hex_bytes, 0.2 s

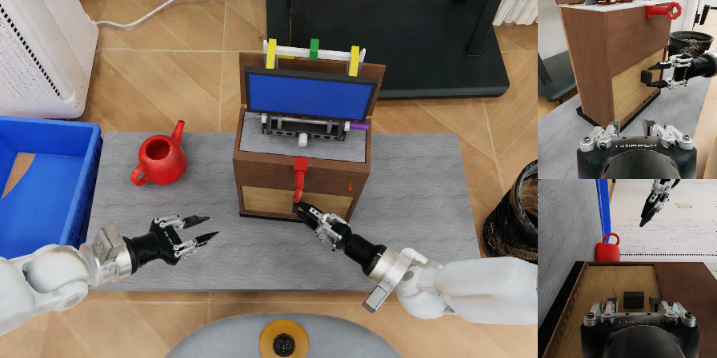R 63 933 372, -80 1 60, -1 -100 0, 46. L -117 908 325, 73 50 47, 55 -1 -84, 35. Camera 1233, 0 90 43, 100 0 0

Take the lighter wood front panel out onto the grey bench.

7FF80683580080080089A800800800800800800A61
